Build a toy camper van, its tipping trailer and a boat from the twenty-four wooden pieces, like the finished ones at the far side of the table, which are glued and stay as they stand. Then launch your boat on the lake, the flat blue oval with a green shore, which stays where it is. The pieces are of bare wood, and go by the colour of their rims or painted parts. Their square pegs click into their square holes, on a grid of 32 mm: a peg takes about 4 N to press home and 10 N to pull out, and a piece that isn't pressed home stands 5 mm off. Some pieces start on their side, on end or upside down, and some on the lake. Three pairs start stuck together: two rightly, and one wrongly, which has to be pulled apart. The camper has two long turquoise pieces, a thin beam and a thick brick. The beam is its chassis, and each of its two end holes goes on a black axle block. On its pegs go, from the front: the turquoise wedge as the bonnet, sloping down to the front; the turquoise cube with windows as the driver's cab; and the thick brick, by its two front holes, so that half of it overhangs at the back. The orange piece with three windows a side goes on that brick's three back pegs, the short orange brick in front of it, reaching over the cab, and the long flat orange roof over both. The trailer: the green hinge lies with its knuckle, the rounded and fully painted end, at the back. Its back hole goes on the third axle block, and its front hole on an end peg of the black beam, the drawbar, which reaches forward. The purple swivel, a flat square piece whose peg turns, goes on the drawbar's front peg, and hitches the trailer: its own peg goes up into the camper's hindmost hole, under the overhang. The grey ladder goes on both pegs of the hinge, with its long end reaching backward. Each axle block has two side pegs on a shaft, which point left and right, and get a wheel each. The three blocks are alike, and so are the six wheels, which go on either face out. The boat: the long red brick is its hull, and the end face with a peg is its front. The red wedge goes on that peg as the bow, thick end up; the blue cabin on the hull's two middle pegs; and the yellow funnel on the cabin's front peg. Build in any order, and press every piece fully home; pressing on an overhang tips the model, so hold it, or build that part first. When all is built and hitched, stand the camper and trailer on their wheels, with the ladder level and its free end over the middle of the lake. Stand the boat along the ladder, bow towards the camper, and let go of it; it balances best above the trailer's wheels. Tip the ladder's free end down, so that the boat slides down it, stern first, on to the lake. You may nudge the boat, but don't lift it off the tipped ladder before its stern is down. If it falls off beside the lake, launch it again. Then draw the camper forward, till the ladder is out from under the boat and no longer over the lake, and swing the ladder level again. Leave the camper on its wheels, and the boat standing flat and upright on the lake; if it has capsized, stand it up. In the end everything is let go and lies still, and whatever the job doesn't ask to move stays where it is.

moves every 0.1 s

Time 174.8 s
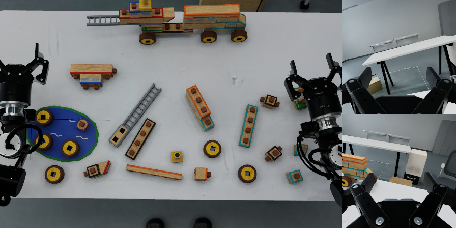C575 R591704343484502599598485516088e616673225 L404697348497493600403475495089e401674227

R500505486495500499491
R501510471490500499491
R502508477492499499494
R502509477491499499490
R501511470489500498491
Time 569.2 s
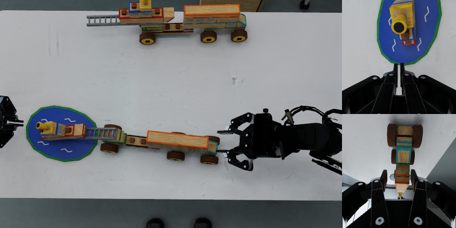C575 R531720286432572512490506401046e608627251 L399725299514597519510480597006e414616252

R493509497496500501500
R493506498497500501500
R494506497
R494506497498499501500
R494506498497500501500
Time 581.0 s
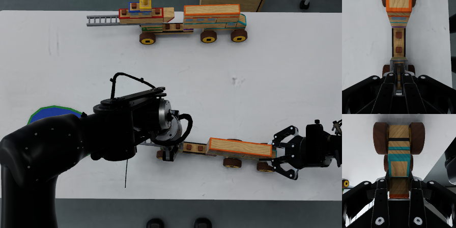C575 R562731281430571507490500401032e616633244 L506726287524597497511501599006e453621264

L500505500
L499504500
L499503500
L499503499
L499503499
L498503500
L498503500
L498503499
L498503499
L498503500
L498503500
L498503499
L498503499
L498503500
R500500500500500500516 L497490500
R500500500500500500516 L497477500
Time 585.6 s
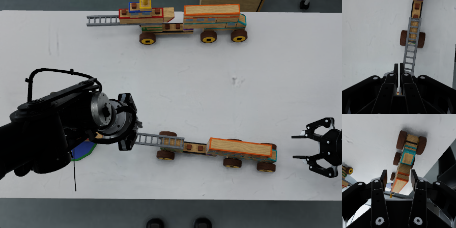C575 R578714282438577514505522402046e622621231 L481705293525596513497488599005e433601252

L500500500500500500540
L500500500500500500540
L500500500500500500540
L500500500500500500533
L500500500500500500521
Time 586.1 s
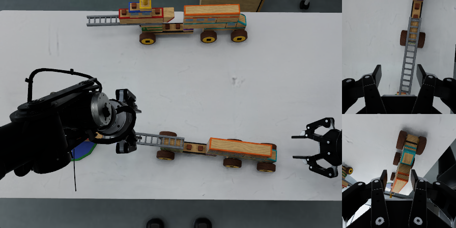C575 R578714282438577514505522402046e622621230 L481705293525596513497488599064e433601252

L500500500500500500509
hold
hold
hold
hold
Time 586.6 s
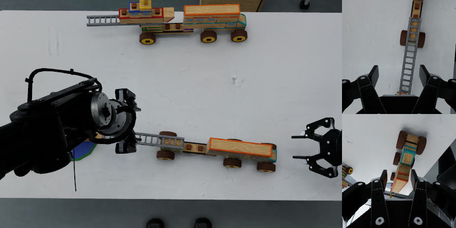C575 R578714282438577514505522402046e622621230 L481705293525596513497488599069e433601252

hold
hold
hold
hold
hold
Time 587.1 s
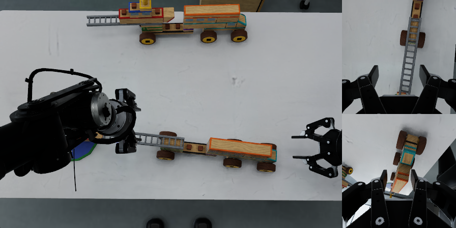C575 R578714282438577514505522402046e622621230 L481705293525596513497488599069e433601252

hold
hold
hold
hold
hold
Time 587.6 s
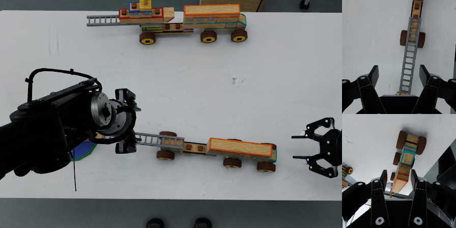C575 R578714282438577514505522402046e622621230 L481705293525596513497488599069e433601252

done
